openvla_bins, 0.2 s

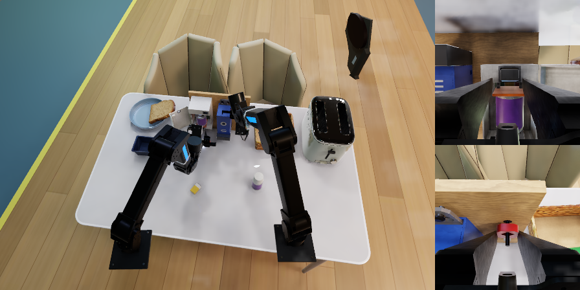R 114 -155 1175, 12 -21 97, 99 10 -10, 27. L -80 -57 1236, 16 -61 78, -99 -13 10, 38. Camera 1101, -3 -53 -84

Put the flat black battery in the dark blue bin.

128 128 128 128 128 128 0 128 128 128 128 128 128 120
